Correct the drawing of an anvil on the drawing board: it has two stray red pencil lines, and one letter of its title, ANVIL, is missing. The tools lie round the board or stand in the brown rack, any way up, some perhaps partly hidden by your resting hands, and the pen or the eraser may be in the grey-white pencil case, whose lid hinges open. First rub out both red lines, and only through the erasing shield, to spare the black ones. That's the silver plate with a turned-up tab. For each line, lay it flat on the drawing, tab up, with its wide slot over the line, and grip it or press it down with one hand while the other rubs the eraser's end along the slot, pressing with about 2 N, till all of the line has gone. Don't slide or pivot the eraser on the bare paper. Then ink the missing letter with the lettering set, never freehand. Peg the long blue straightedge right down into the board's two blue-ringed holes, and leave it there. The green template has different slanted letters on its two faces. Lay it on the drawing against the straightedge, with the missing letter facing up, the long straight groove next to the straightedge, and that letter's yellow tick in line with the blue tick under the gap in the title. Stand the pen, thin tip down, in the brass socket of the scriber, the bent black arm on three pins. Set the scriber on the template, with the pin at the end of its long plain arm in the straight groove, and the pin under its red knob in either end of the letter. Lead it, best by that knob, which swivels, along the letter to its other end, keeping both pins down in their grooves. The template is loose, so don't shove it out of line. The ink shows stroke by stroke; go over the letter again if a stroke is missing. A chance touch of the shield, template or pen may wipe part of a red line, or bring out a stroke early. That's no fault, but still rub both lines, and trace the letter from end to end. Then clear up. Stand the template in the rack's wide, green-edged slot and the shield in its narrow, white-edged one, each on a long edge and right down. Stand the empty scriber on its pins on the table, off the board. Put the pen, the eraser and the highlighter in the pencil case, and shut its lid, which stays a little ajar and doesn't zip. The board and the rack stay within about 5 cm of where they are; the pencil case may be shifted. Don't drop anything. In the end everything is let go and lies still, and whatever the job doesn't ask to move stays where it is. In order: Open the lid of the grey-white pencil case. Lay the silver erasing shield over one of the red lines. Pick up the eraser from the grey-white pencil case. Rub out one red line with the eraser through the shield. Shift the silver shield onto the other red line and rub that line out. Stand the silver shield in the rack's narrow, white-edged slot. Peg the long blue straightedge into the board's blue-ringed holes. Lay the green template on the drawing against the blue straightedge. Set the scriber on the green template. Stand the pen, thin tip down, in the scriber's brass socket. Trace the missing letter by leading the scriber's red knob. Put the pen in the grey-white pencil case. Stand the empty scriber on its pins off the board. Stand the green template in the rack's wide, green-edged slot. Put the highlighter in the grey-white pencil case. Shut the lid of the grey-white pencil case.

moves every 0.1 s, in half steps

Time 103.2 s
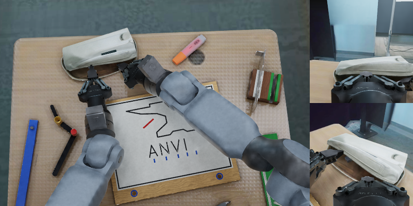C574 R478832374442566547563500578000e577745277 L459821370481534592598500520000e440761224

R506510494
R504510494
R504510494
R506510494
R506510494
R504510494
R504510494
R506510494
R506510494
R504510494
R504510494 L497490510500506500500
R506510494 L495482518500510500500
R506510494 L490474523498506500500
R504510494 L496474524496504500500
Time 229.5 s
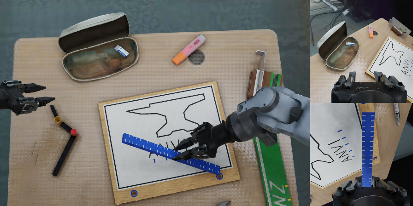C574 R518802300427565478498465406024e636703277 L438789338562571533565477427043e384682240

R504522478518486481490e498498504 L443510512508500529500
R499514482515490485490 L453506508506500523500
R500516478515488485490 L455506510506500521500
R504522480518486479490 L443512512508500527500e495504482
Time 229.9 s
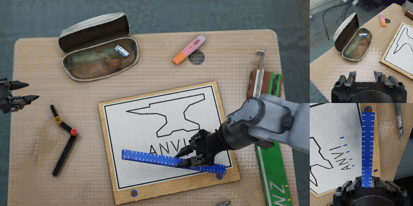C574 R520807296439576480502476403024e635702278 L425791340548580537568494427043e383680237

R500516480513490485490 L451508510506500523500e495506484
R500516478515488483490 L486502503503500508500
R508528475520484475490 L504500500
R501526468522482476490 L506500498
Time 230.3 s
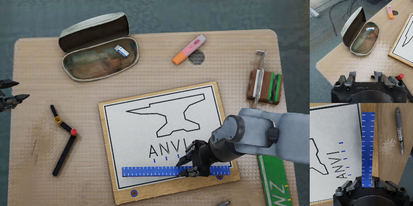C574 R521812291453587485509488401024e632702282 L421792341542582539568500427043e383681235

R503528468522482476490 L504500498
R500514478513488487490 L504500498
R497512486511492491490 L504500498
R504522494513492487490e467490532 L504500500
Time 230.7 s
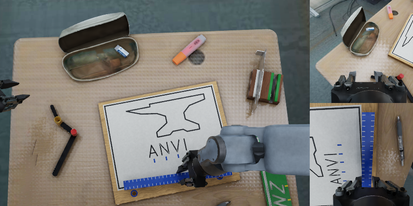C574 R521817286465593492516497401024e627703286 L421792341542582539568500427043e383681235

R499522482509490489490e461488537 L504500500
R504512494507494492490
R502510502
R502512504
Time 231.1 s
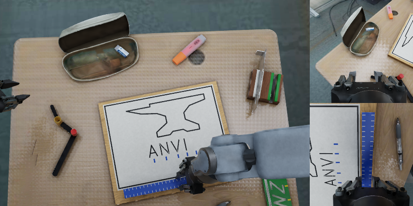C574 R521820284469595494520500402024e622702290 L421792341542582539568500427043e383681235

R502516504e480484521
R502518504e474480524
R503514510
R503514510502500498490
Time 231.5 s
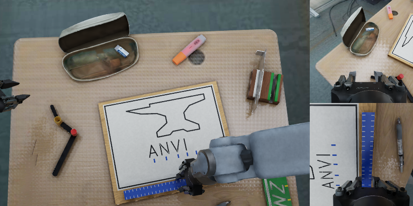C574 R521823284469595493520500402024e619700293 L421792341542582539568500427043e383681235

R503510508
R502506506e491494507
R502502506e493492508
R501500508
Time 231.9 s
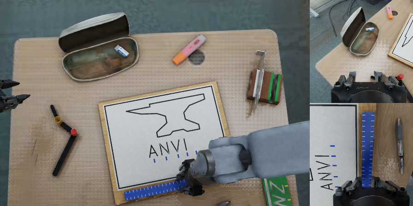C574 R521824283470595493520500402024e617700294 L421792341542582539568500427043e383681235

R501500510
R501500508
R499500508
R501500508
R501500508
R501500508
R501500508
R501500508
R502500506
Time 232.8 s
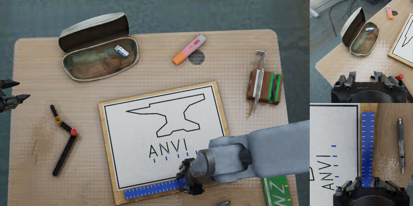C574 R521824284470595494520500402024e617700294 L421792341542582539568500427043e383681235

hold
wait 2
R500504502
R500506502500502498490
R500510498
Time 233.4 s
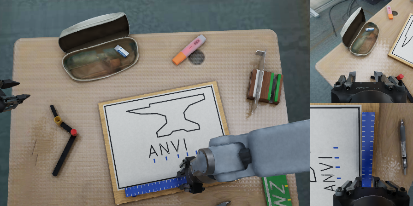C574 R522824285470595495519500402024e617699294 L421792341542582539568500427043e383681235

R498510494e479488516
R498510496e476484520
R502510502
R500508500
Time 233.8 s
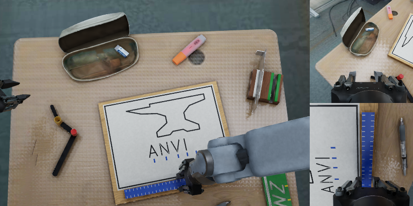C574 R521826284470595494519500402024e614698296 L421792341542582539568500427043e383681235

R500504502
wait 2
R500508500
R500512500
R500508502
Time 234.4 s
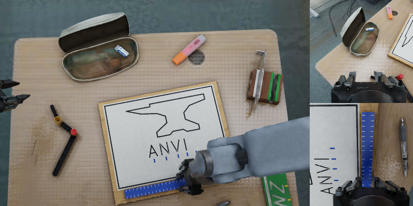C574 R521827284470595494519500402024e613699296 L421792341542582539568500427043e383681235

Re492494505
Re492494505
hold
hold
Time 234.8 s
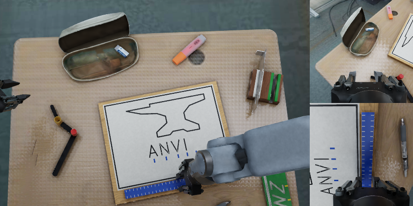C574 R521827284470595494519500402024e613698297 L421792341542582539568500427043e383681235

hold
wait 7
R500504500502500500514
R500504500502500500513
R500502500500500500509
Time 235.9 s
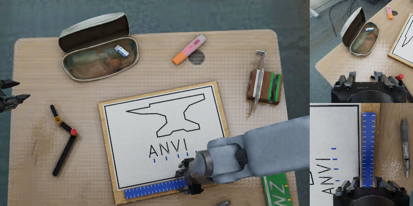C574 R521828285470595495519501402034e613698297 L421792341542582539568500427043e383681235

R500502496
R500500496
R498500496
R498500494
R504478496
R510456497
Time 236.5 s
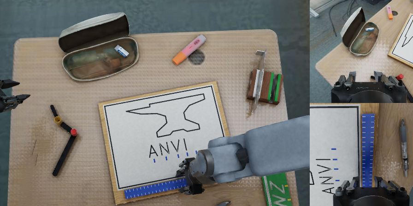C574 R522825285470595495519500402035e613696297 L421792341542582539568500427043e383681235

R512444499
R508442497e508440507
R502464496e497456510
R500486496
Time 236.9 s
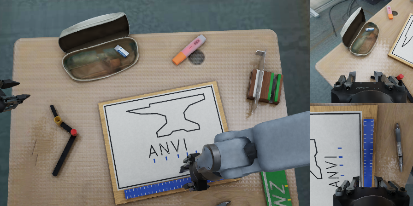C574 R524817286470595495518501402035e616688297 L421792341542582539568500427043e383681235

R501498492
R498498494
R498500496
R498500494
R498500494
R498500494
R498500494
R498500494
R500498496
hold
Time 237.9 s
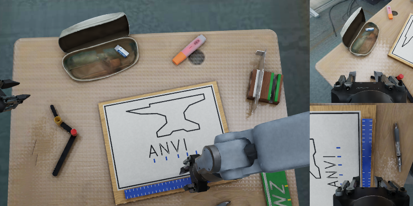C574 R524817285470595495519500402035e616688297 L421792341542582539568500427043e383681235

hold
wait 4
R520502502500514500505
R542502501500530500505
R555504494500538500508
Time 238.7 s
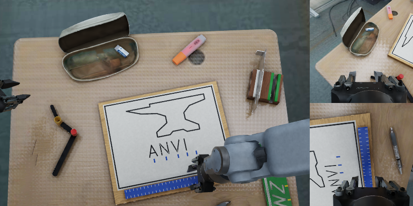C574 R530817287470595500505501400039e622688293 L421792341542582539568500427043e383681235

R551504492498536500506e545498467
R549504492498536500508e536490473
R550502502500536500506
R552502498498536500508
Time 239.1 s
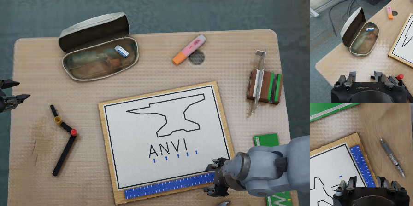C574 R540817287471595507478501402048e632688285 L421792341542582539568500427043e383681235

R553504494498536500505
R548502496500538500508
R548504496500538500506e533496462
R548504496498536502508e531494464
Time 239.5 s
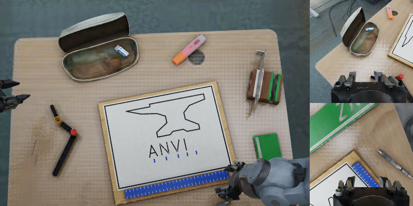C574 R551818287474595515452501412057e640689276 L421792341542582539568500427043e383681235

R554504496498536500505
R554502500500536500508
R550502496500536500506
R552504498500538500508
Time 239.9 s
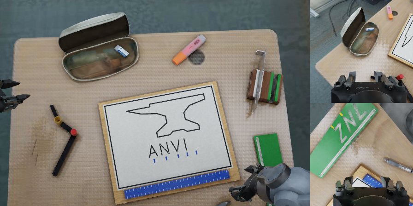C574 R562818287479595522431501428065e647688267 L421792341542582539568500427043e383681235

R550504496498536500506
R552504498498536500508
R550504500500536500506
R552504498500538500508
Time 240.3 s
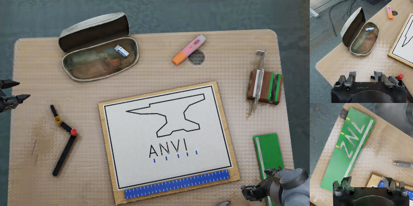C574 R571819288484595526416501446073e651688259 L421792341542582539568500427043e383681235

R552504496500538500505e520502453
R548504498500534500508e517502459
R541504495498528500506
R534502499500522500500
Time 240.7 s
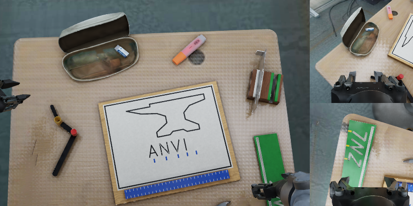C574 R581819288491595529405500470082e654688252 L421792341542582539568500427043e383681235

R520502502500512500500
R518504499498510500505
R520502502500512498505
R522502500500512498500
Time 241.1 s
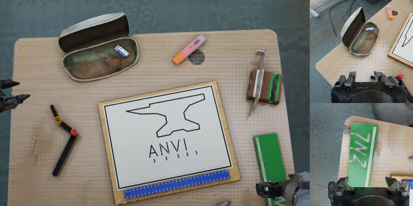C574 R585819288493595530403500477086e655687250 L421792341542582539568500427043e383681235

R518504497500512500500
R518502499500512500500
R518504499498512498500
R516502501500510498500
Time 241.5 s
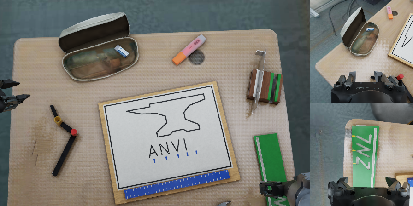C574 R588820288496595530401500485087e655687248 L421792341542582539568500427043e383681235

R510502501
R506502498
R504502498
R504502498
R504502498
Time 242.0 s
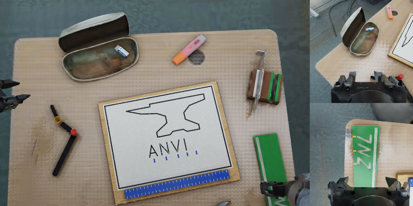C574 R588820288497595530401501487087e656687248 L421792341542582539568500427043e383681235

hold
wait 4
R500520504
R502536506
R500538504
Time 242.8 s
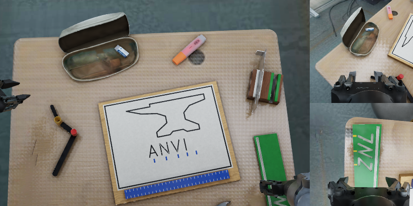C574 R589824289497595531401501487087e654689251 L421792341542582539568500427043e383681235

R502530502
R500524502
R500522500
R498518500
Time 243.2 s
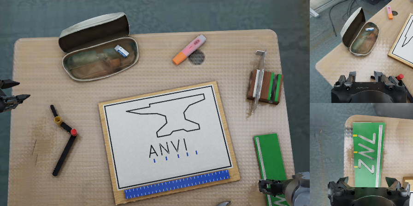C574 R589828290497595531401501487087e653691254 L421792341542582539568500427043e383681235

R498512498
R498512500
R496514500
R496516502
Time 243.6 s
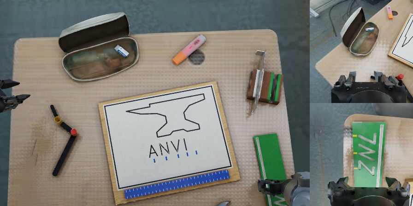C574 R589831290497595531401501487087e652693255 L421792341542582539568500427043e383681235

R496512500
R498506500500498502466e500504494
R496502498500498502466e503502492
R500500498498500500476
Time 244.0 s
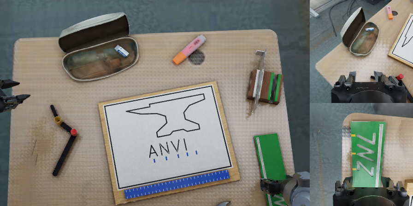C574 R589832291496595531401500487066e652694255 L421792341542582539568500427043e383681235

R500500498498500500489
R500500498500500500488
R500500498500500500488
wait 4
R500480498
R500460500
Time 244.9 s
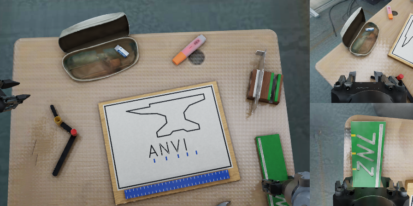C574 R590831290497595530401501487066e652693254 L421792341542582539568500427043e383681235

R496448504
R492448505
R492468505
R492486505
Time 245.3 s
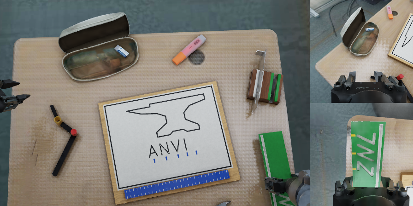C574 R590823290497595530401501487066e655688250 L421792341542582539568500427043e383681235

R496496504
R496496504
R496496504
R496496504
R496498504
R496498504
R498498504
R498498504
R498498502
hold
hold
R496498502
R496498502
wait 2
R482498505500490500490 L516516481496492504500
R465498505500480500490 L533534462493484508500
R456498505500474502490 L548542446491484507500
